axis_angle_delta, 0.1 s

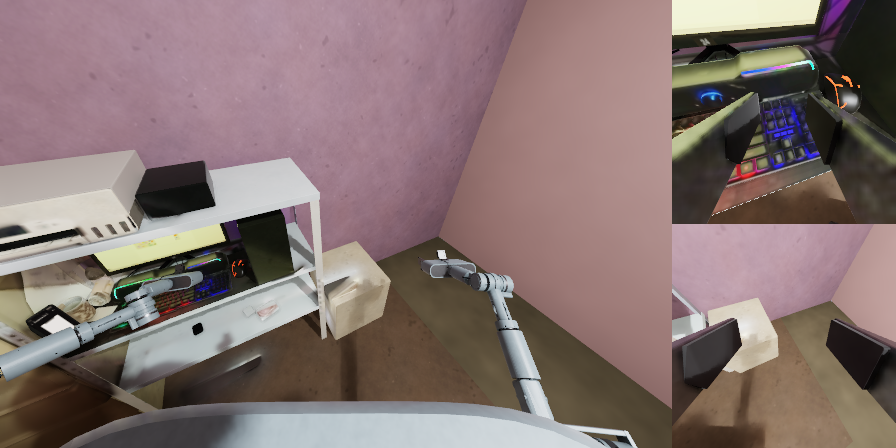R 661 -409 155, 81 0 -59, 2 -100 2, 88. L 621 595 116, 76 12 -64, 18 -98 3, 46. Base. Camera 22 -2 846, 79 0 -61, 0 -100 0

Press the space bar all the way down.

right position: 0.0 0.0 0.0
left position: -0.6 0.7 -0.3; rotation: 0.44 0.56 0.70 0.6; gripper: 4.0
base: 0.0 0.0 0.0
